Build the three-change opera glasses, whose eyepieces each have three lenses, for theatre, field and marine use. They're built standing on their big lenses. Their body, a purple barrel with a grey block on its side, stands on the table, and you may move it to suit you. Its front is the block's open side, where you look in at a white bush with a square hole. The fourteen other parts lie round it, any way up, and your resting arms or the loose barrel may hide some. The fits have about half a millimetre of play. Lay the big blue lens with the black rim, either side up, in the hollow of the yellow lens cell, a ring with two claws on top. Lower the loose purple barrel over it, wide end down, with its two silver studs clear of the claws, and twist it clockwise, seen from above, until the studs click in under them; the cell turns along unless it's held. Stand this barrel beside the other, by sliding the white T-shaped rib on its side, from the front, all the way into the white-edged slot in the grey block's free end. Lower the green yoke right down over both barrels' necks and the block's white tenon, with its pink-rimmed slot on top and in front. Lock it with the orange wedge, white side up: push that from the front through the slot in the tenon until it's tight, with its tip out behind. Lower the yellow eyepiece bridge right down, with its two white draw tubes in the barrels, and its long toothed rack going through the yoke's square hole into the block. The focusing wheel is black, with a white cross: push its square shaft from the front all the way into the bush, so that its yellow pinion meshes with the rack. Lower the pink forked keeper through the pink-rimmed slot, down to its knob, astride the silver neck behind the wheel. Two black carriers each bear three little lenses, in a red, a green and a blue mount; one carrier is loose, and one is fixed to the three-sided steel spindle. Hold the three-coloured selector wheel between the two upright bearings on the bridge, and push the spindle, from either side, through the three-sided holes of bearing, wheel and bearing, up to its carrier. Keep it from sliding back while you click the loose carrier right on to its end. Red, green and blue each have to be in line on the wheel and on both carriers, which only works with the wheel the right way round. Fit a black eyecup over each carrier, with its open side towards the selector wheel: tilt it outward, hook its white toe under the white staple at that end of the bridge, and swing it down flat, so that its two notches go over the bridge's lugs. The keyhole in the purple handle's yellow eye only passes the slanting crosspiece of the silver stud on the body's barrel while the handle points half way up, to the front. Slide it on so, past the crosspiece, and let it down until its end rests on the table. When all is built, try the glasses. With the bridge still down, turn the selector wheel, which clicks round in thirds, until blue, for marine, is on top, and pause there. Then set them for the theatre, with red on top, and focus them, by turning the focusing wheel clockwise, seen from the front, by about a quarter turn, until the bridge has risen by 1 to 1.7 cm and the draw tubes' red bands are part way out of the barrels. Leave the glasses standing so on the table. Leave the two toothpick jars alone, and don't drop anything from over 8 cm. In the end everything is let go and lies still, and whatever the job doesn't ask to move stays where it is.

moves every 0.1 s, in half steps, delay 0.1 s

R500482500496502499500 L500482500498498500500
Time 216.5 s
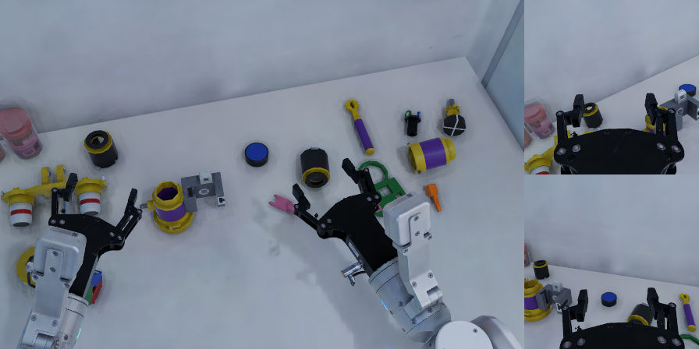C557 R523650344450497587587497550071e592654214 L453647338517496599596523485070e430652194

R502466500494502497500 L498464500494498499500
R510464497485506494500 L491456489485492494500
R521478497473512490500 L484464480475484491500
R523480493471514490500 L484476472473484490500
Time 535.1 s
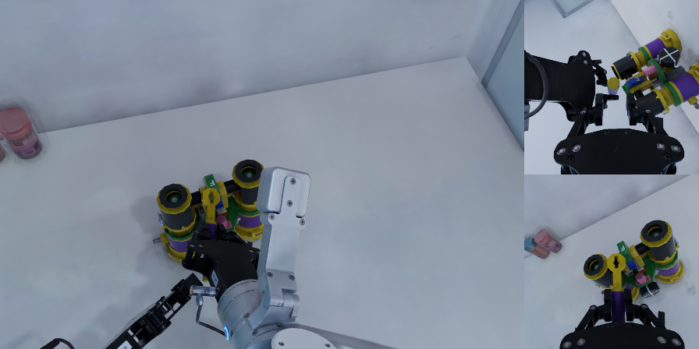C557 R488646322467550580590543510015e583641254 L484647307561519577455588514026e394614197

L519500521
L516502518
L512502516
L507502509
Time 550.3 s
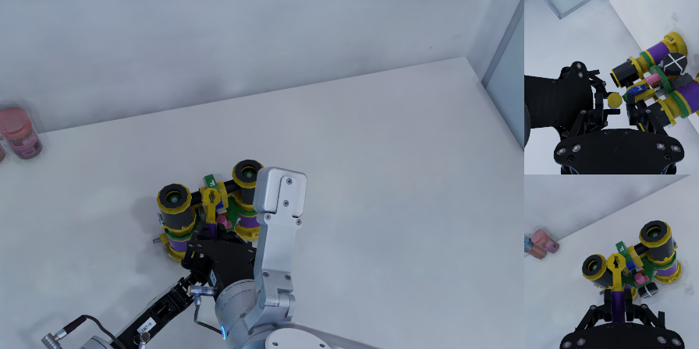C557 R488646322469551581591541509015e581643252 L488648312561519577455588513026e396617202

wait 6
L490496487
L483494478
L481496475
L490496487
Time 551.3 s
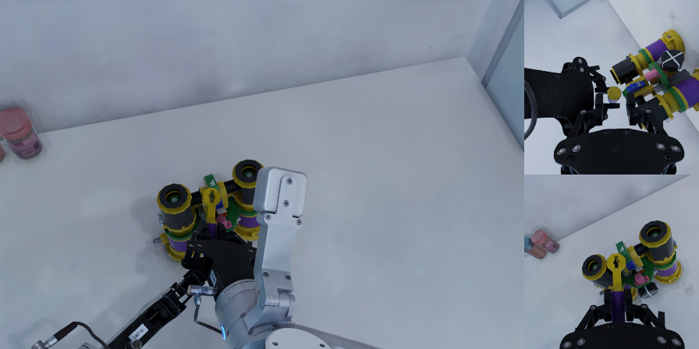C557 R488646322469551581591541509015e581643252 L486648309561520577454588514026e395616199

L491496489
L492496487
L490496487
L492496487
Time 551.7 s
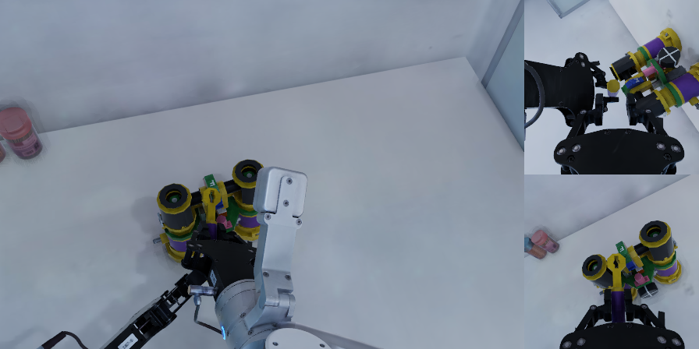C557 R488646322469551581591541509015e581643252 L483647306560520577454588513026e394613196

L492496487
L492496487
L493498491
L497498496
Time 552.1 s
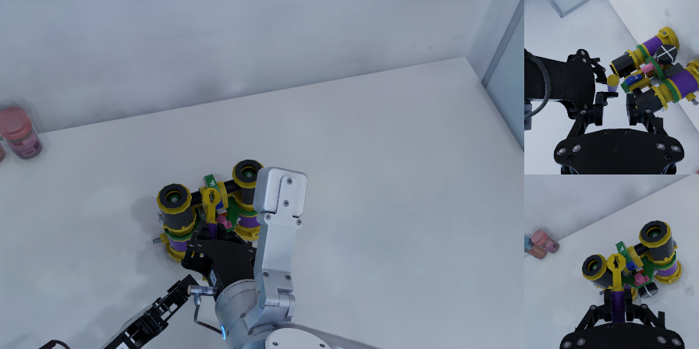C557 R488646322469551581591541509015e581643252 L482647305560520577454588513026e393612195

hold
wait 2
L506500503500502498500
L509500507502504498500
L505502507
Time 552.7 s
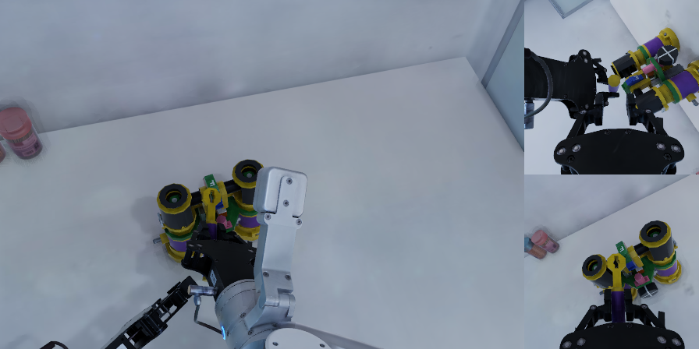C557 R488646322469551581591541509015e581643252 L483646305562518576456588515026e393612195

L501502504
Re495508491
Re495508491
hold
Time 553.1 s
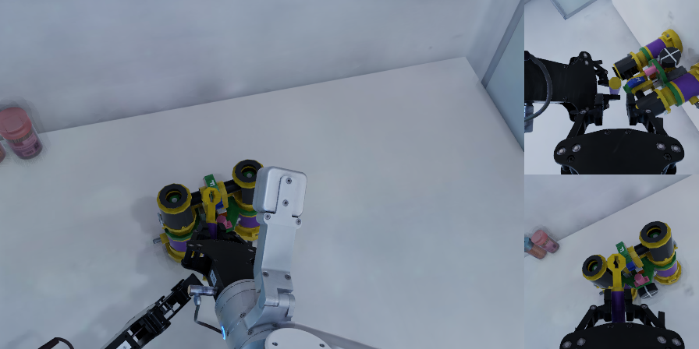C557 R488646322469551580591541509015e581643252 L483646305562518576456588515026e394613196

hold
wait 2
L509502511
L515504522498498500500
L517504522
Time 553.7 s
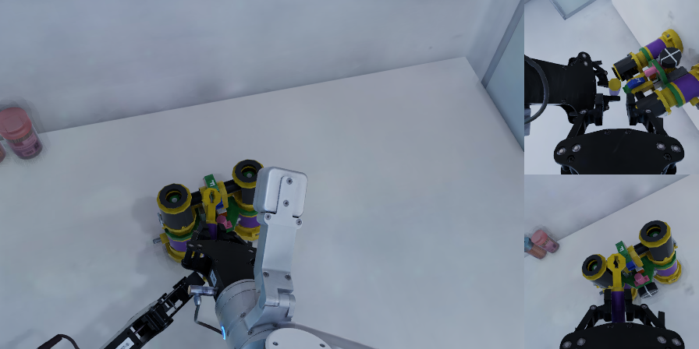C557 R488646322469551581591541509015e581644251 L485647308562519576455588514026e394614198

L514502518
L510504513
L507504511
L507504511
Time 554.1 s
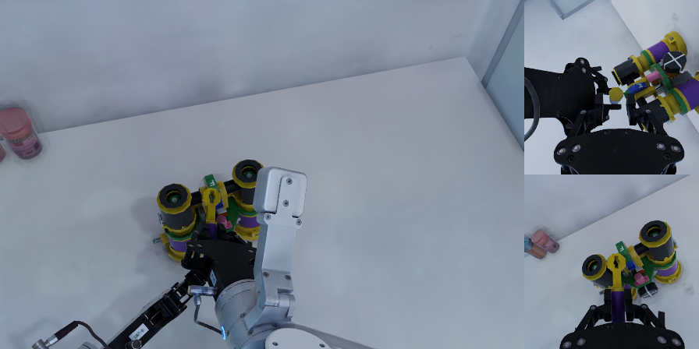C557 R488646322469551581591541509015e580644251 L487648310562519577456589514026e396616201

L509502511
L505502507
hold
hold
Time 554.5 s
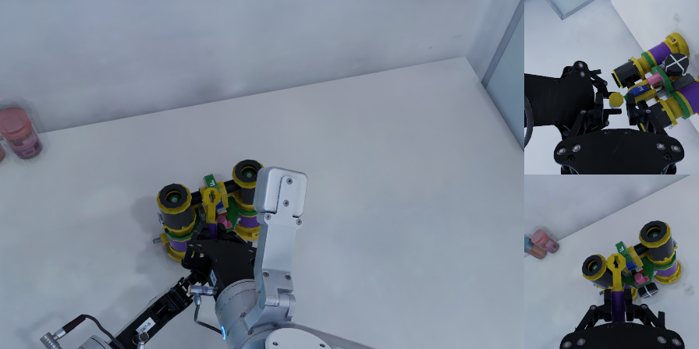C557 R488646322469551581591541509015e580644251 L488648312561519577456588514026e396617201

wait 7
L492496487
L483494478
L481494475
L490496485
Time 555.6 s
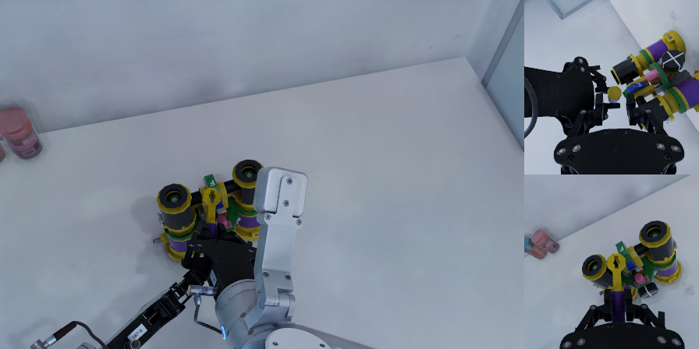C557 R488646322469551581591541509015e580644251 L485648309561519577455588514026e395615199

L494496487
L492494487
L490496487
L491496489
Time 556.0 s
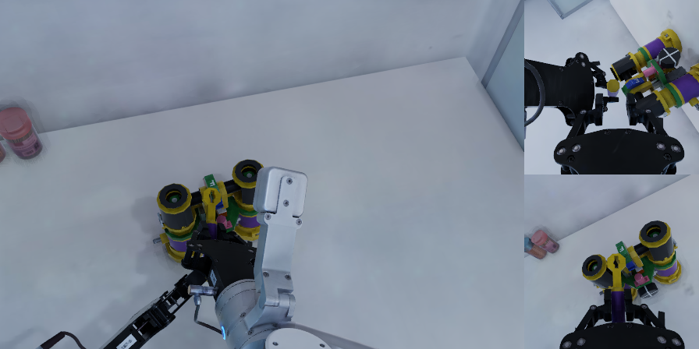C557 R488646322469551581591541509015e580644251 L483647306561519577455588514026e394613196

L492494487
L492494487
L495496489
L499498494
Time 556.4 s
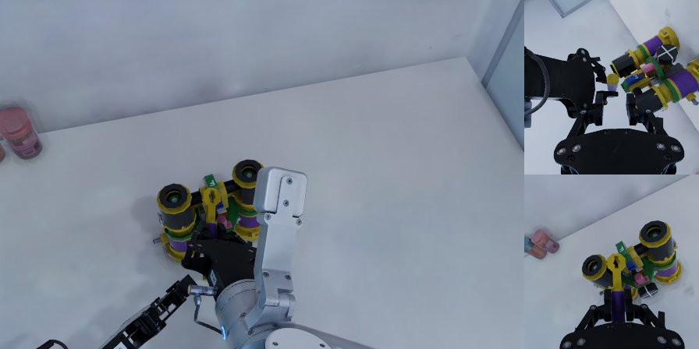C557 R488646322469551581591541509015e580644251 L482647305561519577455588514026e393612195

hold
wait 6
L515504510
L526508518500500502500
L522506517
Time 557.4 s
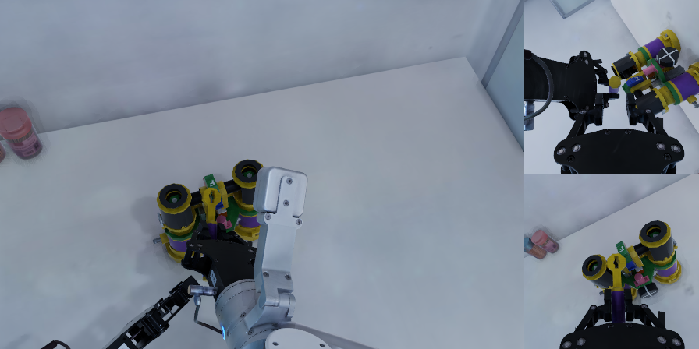C557 R488646322469551581591541509015e580644251 L485647306561519576455588514026e394613196

L514504516
L510506517
L510506515
L506504513
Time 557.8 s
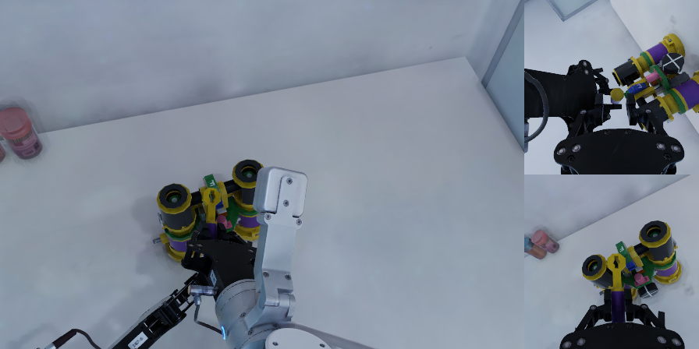C557 R488646322469551581591541509015e580644251 L487648308562519576455588514026e395616199

L504504513
L506506513
L505506509
L505504509
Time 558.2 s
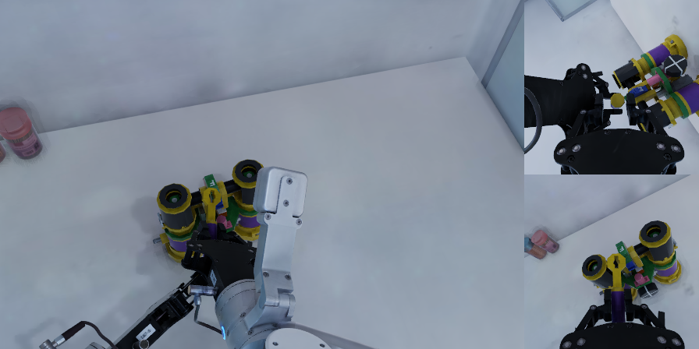C557 R488646322469551581591541509015e580644251 L489648310562519576455588514026e396617202

L503504510
L503502506500500502474
L499502504500500502474
L500500502500500500486
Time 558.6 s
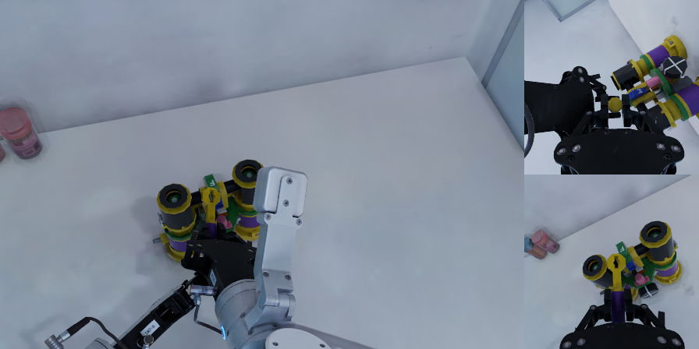C557 R488646322469550581591542509015e580644251 L489649311561520576455588513015e397618202

L500500502502500500487
L500500502502500500487
hold
hold
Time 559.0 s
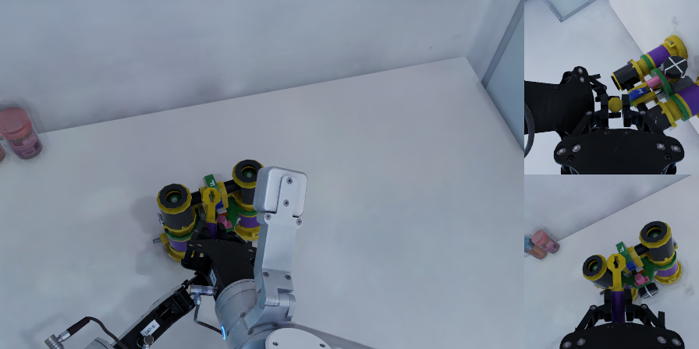C557 R488646322469550581591541509015e580644251 L489649311561520576455588514015e397618203

hold
hold
R500500500500500498514
R500500500500500498510
R500500500500500500507
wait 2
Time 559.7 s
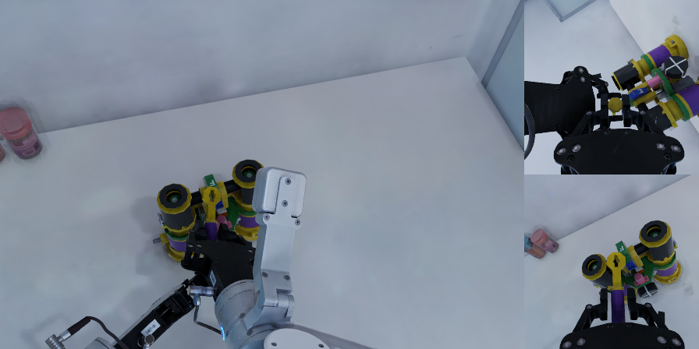C557 R488646322469551581591541509023e579645248 L489649311561519577455588514015e397618203

hold
R506488483 L500500498
R515478466 L502500498
R517470450499498504500
R518478436493498507500
R517478444495500505500e436540385
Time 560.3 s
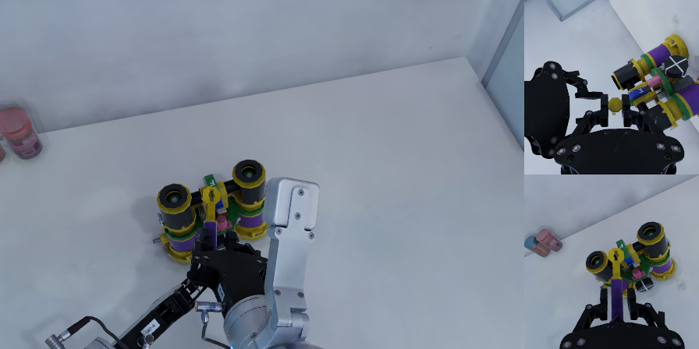C557 R492639314469549581591540511023e575652236 L489649311561519577455588514015e396617202

R528492467490488513507 L494500481489502511490
R542502487487474519507 L489502462477502519490
R566510521492474515511 L483492457475502521490
R564520537494474513508 L482492455475502523490
